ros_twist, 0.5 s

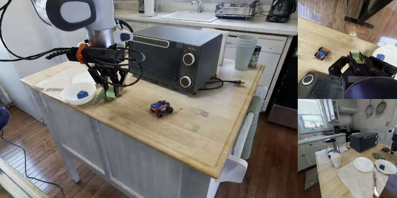R 415 -141 84, 0 0 -100, -27 96 0, 32. Camera 19 -552 412, 70 46 -55, 52 -85 -4

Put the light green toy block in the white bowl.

twist: {linear: {x: -0.012, y: 0.104, z: -0.001}, angular: {x: 0.00, y: 0.00, z: 0.00}}
gripper: {position: 0.000}
